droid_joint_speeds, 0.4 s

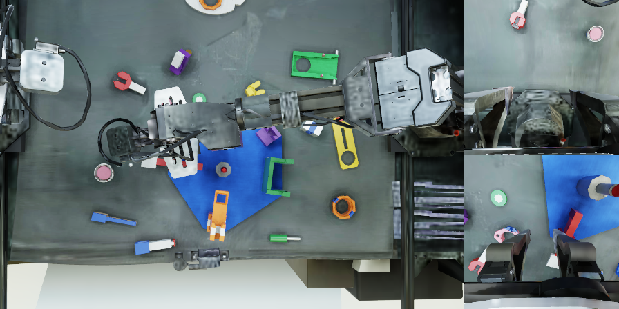R joints 6 38 -29 1 80 -4, -65 48 81, -1 -2 -100, -98 -19 1, 32. L joints -2 -35 31 0 90 -3, -5 290 244, 1 -7 -100, -100 0 -1, 63. Camera -122 0 852, 3 -6 -100, 0 -100 6

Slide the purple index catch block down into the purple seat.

[-0.25, 0.04, -0.12, 0.00, 0.08, -0.95, 0.38, 0.00, 0.00, 0.00, 0.00, 0.00, 0.00, 0.00]
